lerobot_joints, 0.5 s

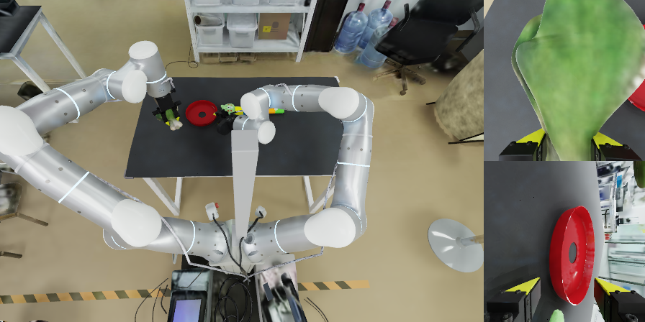R joints 16 -63 -7 83 149 84 76, 631 94 45, 61 64 -47, 33 34 88, 54. L joints -2 -23 2 99 43 17 -53, 536 303 135, -9 -5 -99, 53 -85 0, 37. Camera -182 -13 1023, 49 -2 -87, -1 -100 1
{"right_j1.pos": 16.1, "right_j2.pos": -63.0, "right_j3.pos": -7.3, "right_j4.pos": 83.5, "right_j5.pos": 149.5, "right_j6.pos": 84.3, "right_j7.pos": 75.8, "right_grip.pos": 64, "left_j1.pos": -2.3, "left_j2.pos": -22.6, "left_j3.pos": 1.6, "left_j4.pos": 99.4, "left_j5.pos": 43.4, "left_j6.pos": 17.4, "left_j7.pos": -53.3, "left_grip.pos": 43}

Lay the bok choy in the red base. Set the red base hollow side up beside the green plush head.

{"right_j1.pos": 21.6, "right_j2.pos": -46.5, "right_j3.pos": -11.8, "right_j4.pos": 101.0, "right_j5.pos": 151.1, "right_j6.pos": 83.0, "right_j7.pos": 76.9, "right_grip.pos": 99, "left_j1.pos": -4.5, "left_j2.pos": -38.8, "left_j3.pos": -0.6, "left_j4.pos": 85.5, "left_j5.pos": 43.3, "left_j6.pos": 16.3, "left_j7.pos": -57.6, "left_grip.pos": 0}
